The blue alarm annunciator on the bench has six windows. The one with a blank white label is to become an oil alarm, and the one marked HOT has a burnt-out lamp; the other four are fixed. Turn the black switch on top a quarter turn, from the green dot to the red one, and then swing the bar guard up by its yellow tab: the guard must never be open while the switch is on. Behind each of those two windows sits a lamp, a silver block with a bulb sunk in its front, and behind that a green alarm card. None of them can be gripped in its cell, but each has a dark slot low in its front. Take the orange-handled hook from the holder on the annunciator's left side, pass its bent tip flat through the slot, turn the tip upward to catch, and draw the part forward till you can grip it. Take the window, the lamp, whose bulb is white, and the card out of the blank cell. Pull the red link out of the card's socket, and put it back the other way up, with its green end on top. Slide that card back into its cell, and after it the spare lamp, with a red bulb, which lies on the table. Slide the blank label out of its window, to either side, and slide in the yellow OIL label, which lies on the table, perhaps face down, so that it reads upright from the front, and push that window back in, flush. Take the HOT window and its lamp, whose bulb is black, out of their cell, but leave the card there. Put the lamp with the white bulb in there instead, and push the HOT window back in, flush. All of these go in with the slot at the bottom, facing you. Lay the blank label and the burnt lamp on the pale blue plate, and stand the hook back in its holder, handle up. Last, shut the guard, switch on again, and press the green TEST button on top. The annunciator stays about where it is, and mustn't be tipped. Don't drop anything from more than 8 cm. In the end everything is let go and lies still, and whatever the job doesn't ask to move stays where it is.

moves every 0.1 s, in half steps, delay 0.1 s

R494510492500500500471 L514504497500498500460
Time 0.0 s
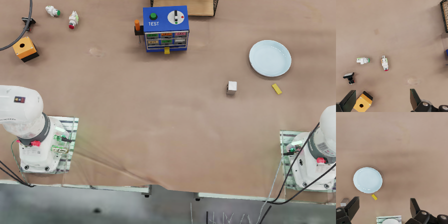C570 R646660442507598482599491491082e640604338 L395677462497600497595502470082e380602345

R487520485500500500471 L526508492500498500460
R468548462498500502472 L565518484500494500460
R448572441498498504487 L601528474502488500469
R427598414498500506500 L640540466504484500482
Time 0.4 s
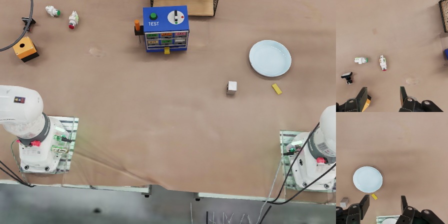C570 R645664441507598480599491492053e640604337 L399678461497600496596502471046e381602345

R414614391498500508500 L662546459504482498494
R407622375498502508500 L672550454504480498500
R406624367498502508500 L672548454504480498500
R408624365498502508500 L670548456504478498500
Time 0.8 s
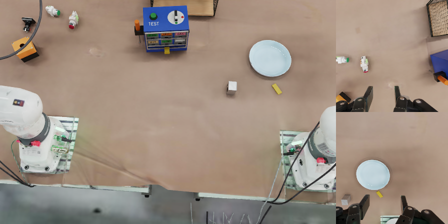C570 R633681430505597477600494494053e638601329 L423685455497600497598502478035e385602345

R410624369500502508500 L668550460504478496500
R410624373500502508500 L668552462504478496500
R413624375500502508500 L668554464504480498500
R419612385502504506500 L668556464504480498500
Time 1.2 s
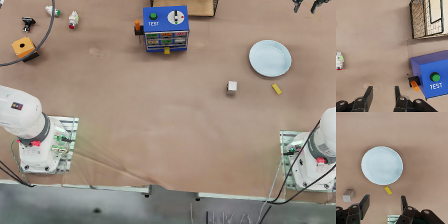C570 R619701414502596473600497496053e636599320 L449692447498600498599501488035e390603346

R428598396502504506500 L668554468504480500500
R447568421504504504500 L667554476504480500500
R463542442504504504500 L669554480504480500500
R480514465506506502500 L667560484504482500500
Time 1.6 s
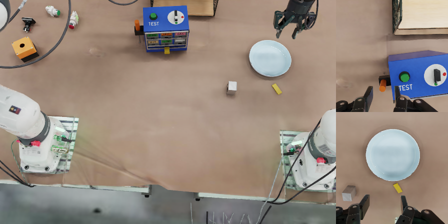C570 R609717400501596472600499497053e635598316 L474701438500600498600500497035e397607351

R487498481506506504500 L665564486504484500500
R491490488506506504500 L644560492504488500500
R491488490506506504500 L622552499504492500500
R493488490506506502500 L581532509504494500500
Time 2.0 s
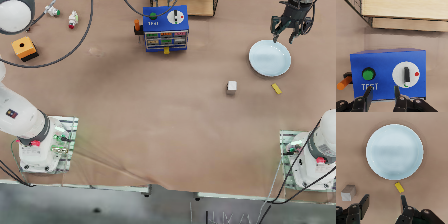C570 R608720398500596472600499497053e635598315 L496711432500600498600500504035e407614358

R493488490506506502500 L549514515504496500500
R495490490504504502500 L523500521506496500500
R495492490 L511492519506496500500
R498496494 L507488516506496500500
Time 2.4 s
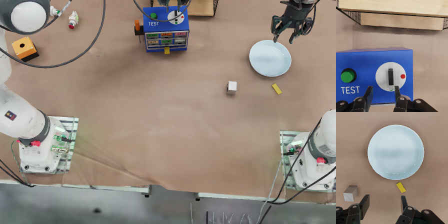C570 R607718397499596474600500495053e635598313 L504715432500600497600500505035e412618361

L505490512
L505492512
R500504504 L505492510
R500504504 L505494510
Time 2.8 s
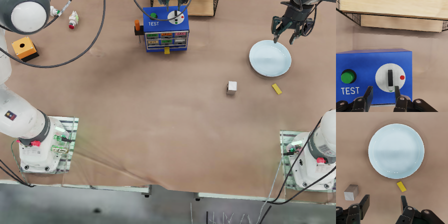C570 R607718396499597475600500495053e635598311 L504715433500600498600500505035e412618361

R500504504 L504496506
R498504504 L504498502
R498504504
R498504504
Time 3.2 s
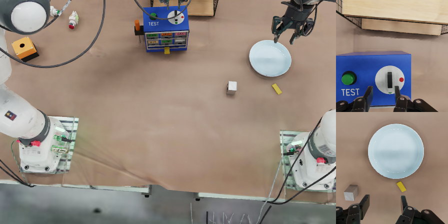C570 R607718397499597475600500494053e635598311 L504714434500600500600500506035e412618361

R498504504
R498504504
R498502504
R498502504
R498500504
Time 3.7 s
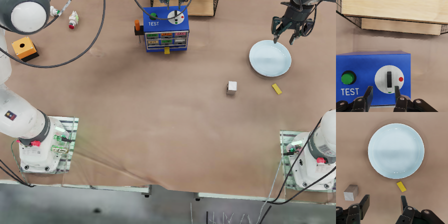C570 R607718396499597474600500494053e635598311 L505714434500600500600500506035e412618361

R498498504
R498496504
R498496504
R500496502
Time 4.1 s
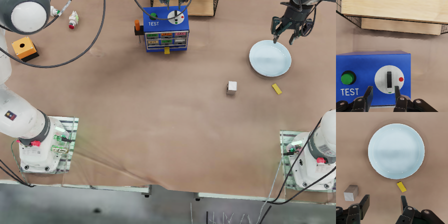C570 R607719397499597474600500494053e635598312 L505714434500600500600500506035e412618361

hold
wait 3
R490504497502500492500 L502508500
R476508497501500486500 L504516500
R440518498508498465500 L508532500
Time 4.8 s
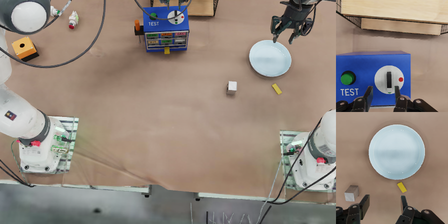C570 R606718397499597474600500494053e635598312 L505714434500600500600500506035e412619362

R412528499515498447500 L510546499
R372540501530496432500 L510556497
R344548505542492427500 L508558496
R328552510558490434500 L506548496
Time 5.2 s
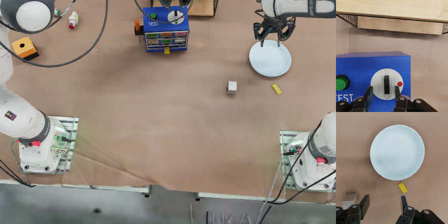C570 R593722395524595482596474494053e630599317 L506720435501600500600500506035e413621363

R324554512567486444500 L502536494
R327554516574484460500 L498518494
R329552518580480471500 L496506494
R327550522584476491500 L494500494
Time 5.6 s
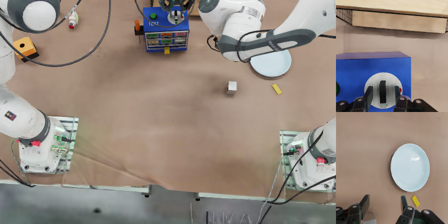C570 R566730394550585517586451487053e617604329 L507726435501600499600499506035e415623365

R325548520584470505500 L494498494
R323546518581464523500 L494498494
R323542518578458536500 L492498494
R321542520567452548500 L490498497
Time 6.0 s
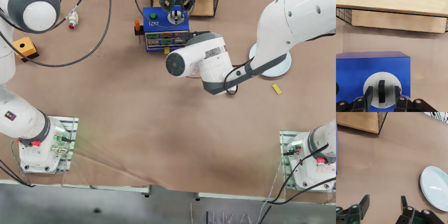C570 R540738396542569559590461482053e602613336 L508726434501600499600499506035e415623365

R317548521555448557500 L490498497
R327552522537454554500 L490496499
R337554526525460547500 L492494496
R367546524512474531500 L496494496
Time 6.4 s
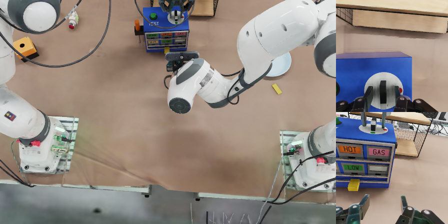C570 R514746399509553584599489497053e591621338 L507726434500600500600500506035e415623365

R391536520505482520500 L498496496
R427520512503490512500
R450506505500492508500
R470496498500494508500
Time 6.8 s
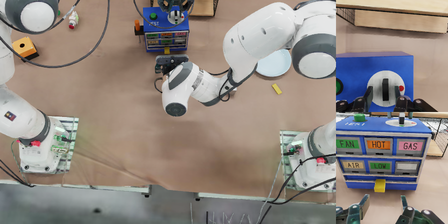C570 R501752402498550586600497504053e585629342 L506725434500600500600500506035e414622364

R480490495500492506500 L502502502
R484488495500492506500 L502502502
R486490495500492506500 L504502502
R490490495500494504500 L504502502
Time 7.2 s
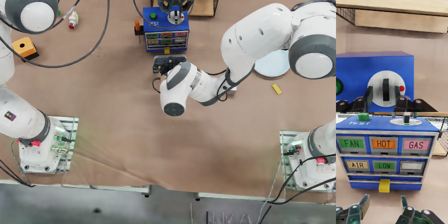C570 R499753402497550586600498505053e584631342 L506726434500600500600500506035e414622364

R496492496 L504502500
R500492498 L504502500
R504492498 L504502500
R504492500 L504502500
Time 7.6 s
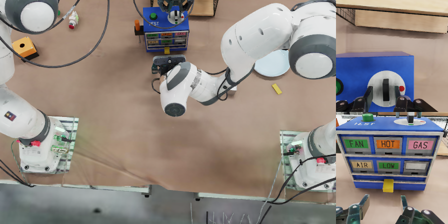C570 R498752402494550586600500507053e584631342 L506726434500600500600500506035e414622364

R506494500 L504502500
R508496498
R508498498
R508500498
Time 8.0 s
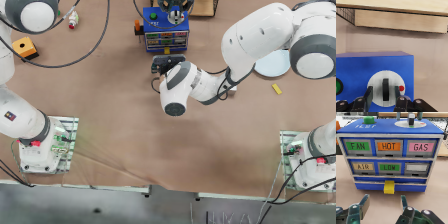C570 R497751402494550586600500507053e585630342 L506726434500600500600500506035e414622364

R506500500
R504500500
hold
hold
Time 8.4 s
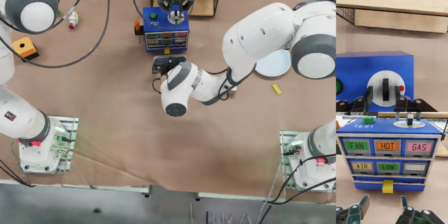C570 R498751402494550586600500507053e585630342 L506726434500600500600500506035e414622364

hold
hold
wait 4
R500504504 L502498502498498500465
R498506508 L502498502498498500465
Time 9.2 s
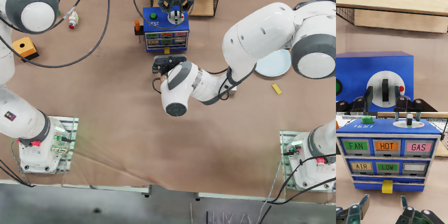C570 R498751402494550586600500507053e585630342 L506726434500600500600500506034e415622364

R497512520500502500500 L500500500498498500467
R494518532 L500500498498500500481
R492524541500504500500 L498500496498500502489
R487530549 L498500496498500500489
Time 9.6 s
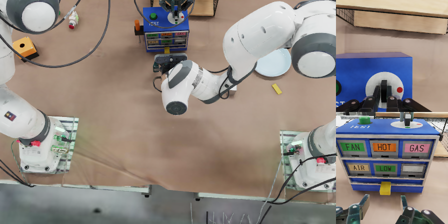C570 R499751404495550586600500506053e585630342 L507726434500600500600500507010e415622364

R483534547 L498500496498500500489
R478538543 L498500496
R478538535 L498500496
R478536527 L498500496
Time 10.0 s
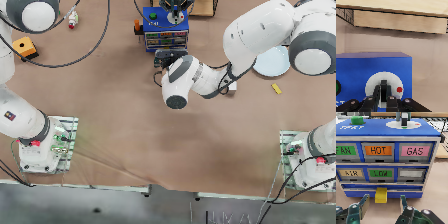C570 R500753409496550586600500505053e585631344 L507726434500600500600500507010e415622364

R477530519 L498500496
R479526515 L498500496
R479522513 L498500496
R481520513 L498500496
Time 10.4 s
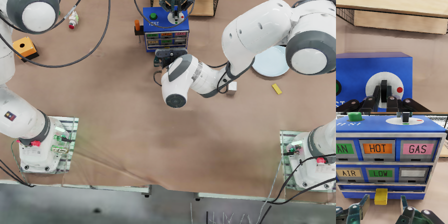C570 R500754411496550586600501504053e585633345 L507726434500600500600500507010e415622365

R481520511 L498500496
R483520511 L498500496
R485520511 L498500496
R488516509
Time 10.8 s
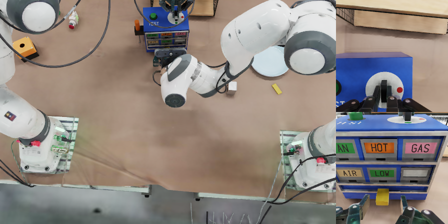C570 R499755411496550586600501504053e584634346 L507726434500600500600500507010e415623365

R490508505 L498500496
R494500500
R498494498
R500492496
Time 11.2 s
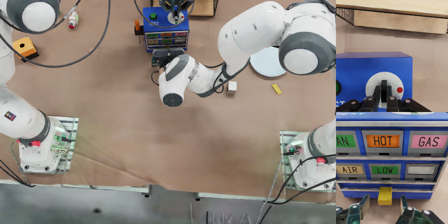C570 R497758413496551586600500505053e583637347 L507726434500600500600500507010e415623365

R504492496
R506492498
R506494500
R506494500
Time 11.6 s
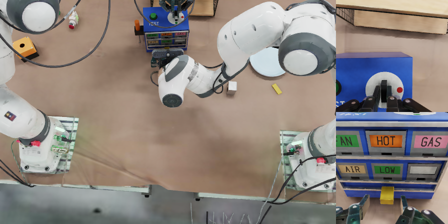C570 R497758412496550586600500505053e583637347 L507726434500600500600500507010e415623365

R506492500
R506492500 L498500496500492502490
R506492498 L498500496500484502490
R506494498 L498500496500462502490
R506496498 L498500496500442502490
R508500496 L498500496500420502490
R508500496 L498500496502406502490
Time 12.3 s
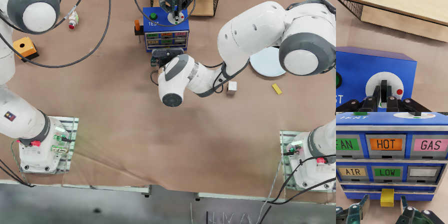C570 R497757413495550586600500505053e583636346 L507726434501600499596500527010e415623364

R508500496 L498500496502398502490
R506500498 L498500496504394504490
L498500496504394504490
L498500498504394504490
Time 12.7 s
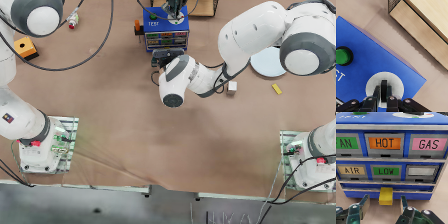C570 R497757412495550586600500505053e583636346 L506726434501600498570501571010e417622363

L500500498504394502490
L500500498504394502490
L500500498504406502490
L500500498504418502490
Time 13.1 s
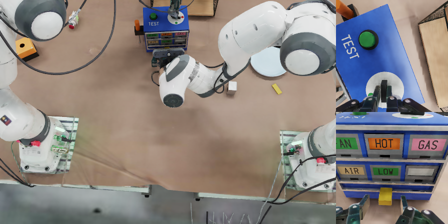C570 R497757412496550586600499505053e583636346 L506726434500600498523502597010e419622361

L500500498504444502490
L500500498504464502490
L500500498504480502490
L500500498504488502490
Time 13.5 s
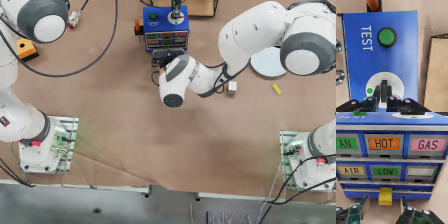C570 R497757412496550586600499505053e583636346 L506726434501600498494502600010e420622359

L500500498504494502524
L500500498504494502524
R500500500500502502460 L500488498504496502524
R498500500500500502460 L498476502504498502515
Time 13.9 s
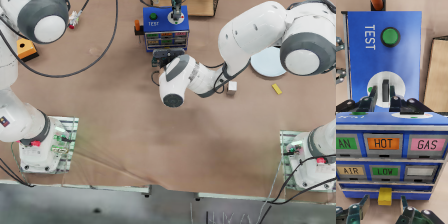C570 R498757412496550586600499505053e583636346 L507726433500600498491502600025e420622359

R498500500500500502460 L480456505504502502500
R498500500500500500462 L464436508504504500500
R502502502500500500477 L424432502504504500509
R502502502500500500477 L389438494504506500509
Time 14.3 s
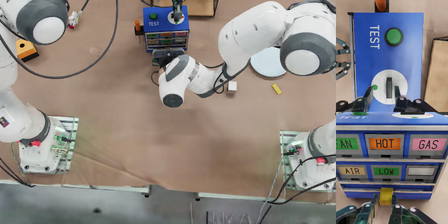C570 R497757412496550586600500505023e583636346 L507723432500600498490502600035e419620357

R502502502500500500477 L343464481504506500508
L312486471502508500500
L312504467504508498500
L324514464504508496500
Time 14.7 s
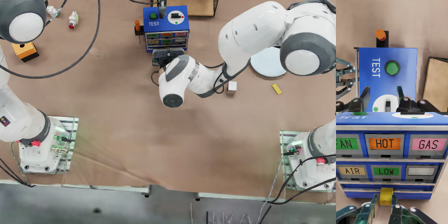C570 R497757412496550586600500505023e583636346 L489718431498600497490502599043e410612352

L364514468506508496500
L402510476506508494500
L443500485508508494500
L472494496508510494500
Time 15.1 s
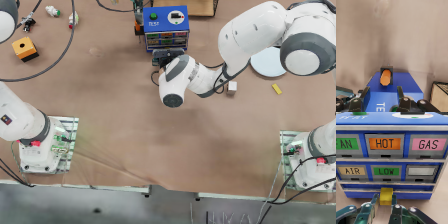C570 R497757412496550586600500505023e583636346 L470722427498600497489503599043e400605346

L486490501508510496500
L490490505506510496500
L492490506506508496500
L492490506506508496500
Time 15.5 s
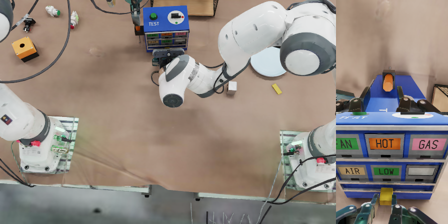C570 R497757412496550586600500505023e583636346 L468722426498600497490503599043e399604344

L490490505506508496500
L490492503504506498500
L492494500
L496496500
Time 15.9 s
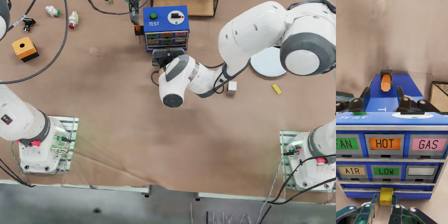C570 R497757412496550586600500505023e583636346 L467721427500600499493501600043e398604343

hold
L502502502
L502504502
L502504504
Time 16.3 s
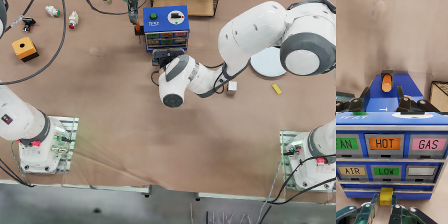C570 R497757412496550586600500505023e583636346 L467720426500600499493501600043e397603342

L500504504
L500504504
L500504504
L500504504
L502504504
L502504504
L502504504
L502504504
L502502504
L502502504
L502500504
L500498504
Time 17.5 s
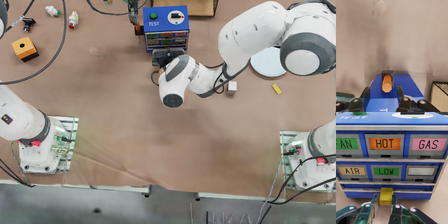C570 R497757412496550586600500505023e583636346 L467721426500600499494501600043e397603343

L500498504
L502498504
L502504504
L502510504
L500526502
L500540502
L500554502
L498562500
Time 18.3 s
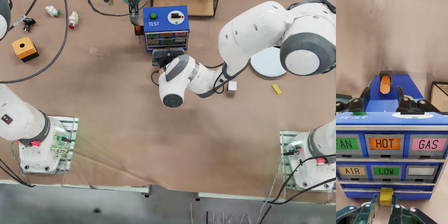C570 R497757412496550586600500505023e583636346 L467724427500600500494500600043e398604344

L496558496
L494550494
L494534492
L493520490
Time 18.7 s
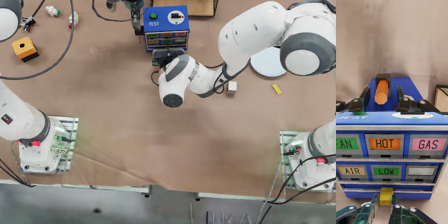C570 R497757412496550586600500505023e583636346 L468732428500600499494501600043e401607348

L493508490
L491502490
L491500490
L491500490
L491500490
L491498490
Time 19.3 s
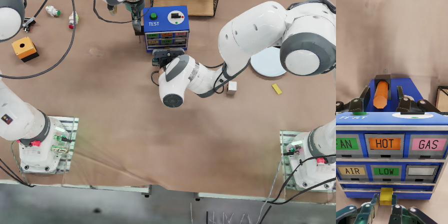C570 R497757412496550586600500505023e583636346 L468734428500600499494501600043e402607349

L492498492
L494494492
L496492494
L498490494
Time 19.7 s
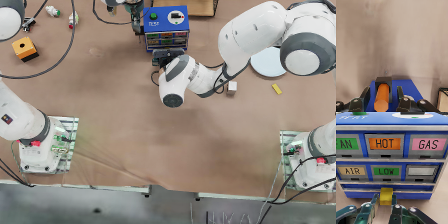C570 R497757412496550586600500505023e583636346 L467735428500600499494501600043e402607349

L498490496
L498494496
hold
hold
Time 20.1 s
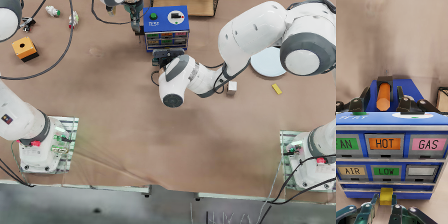C570 R497757412496550586600500505023e583636346 L467734427500600500494500600043e401606348

hold
hold
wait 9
L502502502500500500460
L502502502500500500460
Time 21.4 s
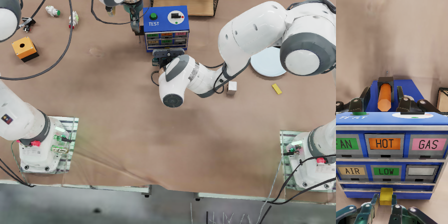C570 R497757412496550586600500505023e583636346 L467734427500600500493500600042e401606348

L502502502500500500460
L502502502500500500472
L502502502500500500482
L502502502500500500482
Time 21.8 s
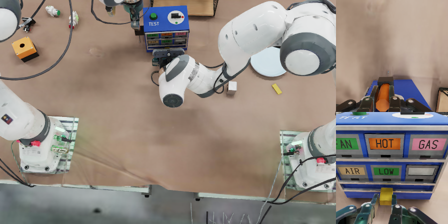C570 R497757412496550586600500505023e583636346 L467734427500600500493500600017e401606348

L502502502500500500482
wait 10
L502496502
L502492502
L502476502
L504460502
L506438502
L508418502
L508408502
